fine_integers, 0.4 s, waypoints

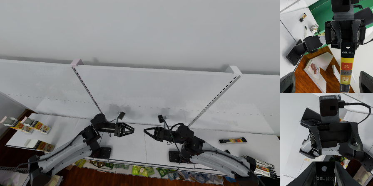R 76 -36 304, 16 99 -1, 39 -7 -92, 24. L 86 48 270, -5 -100 -8, -45 -5 89, 77. Camera -121 -12 882, 62 3 -78, 5 -100 0
7597,-3591,30370,-15843,-1991,-4454,2387,8581,4792,26966,16047,-4188,3169,7710

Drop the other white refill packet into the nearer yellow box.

7661,-3023,29547,-16074,-2169,-4625,2048,6838,3374,27313,15514,-4768,1970,7754
